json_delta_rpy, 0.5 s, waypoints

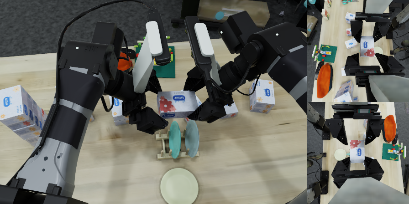R 305 -29 227, -2 63 -77, 100 2 -1, 55. L 303 35 239, -1 -67 -74, -100 -2 3, 80. Camera 19 90 768, 49 -5 -87, -11 -99 0

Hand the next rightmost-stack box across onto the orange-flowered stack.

{"right": {"position": {"x": 19.6, "y": -70.4, "z": -36.2}, "rotation": {"roll": -1.5, "pitch": 0.2, "yaw": -29.4}, "grip": 0.45}, "left": {"position": {"x": 13.2, "y": 75.4, "z": -43.3}, "rotation": {"roll": -2.5, "pitch": -1.0, "yaw": 33.6}, "grip": 0.87}}
